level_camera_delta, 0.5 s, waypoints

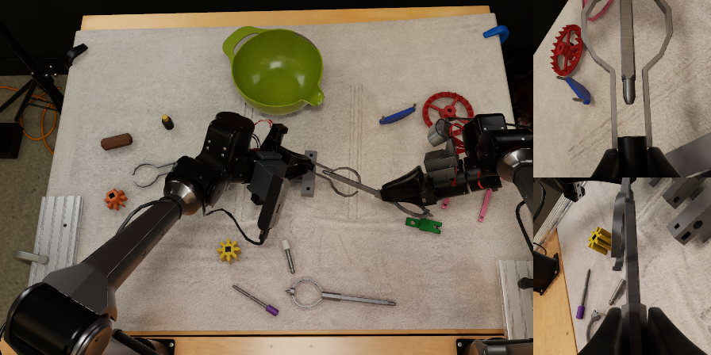R 152 835 300, -91 41 -4, 29 72 63, 13. L 5 835 356, 77 59 26, -31 69 -66, 14. Camera 968, -6 93 37, 100 7 0

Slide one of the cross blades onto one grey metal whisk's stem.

R500500500500500500487 L509502495501498501486
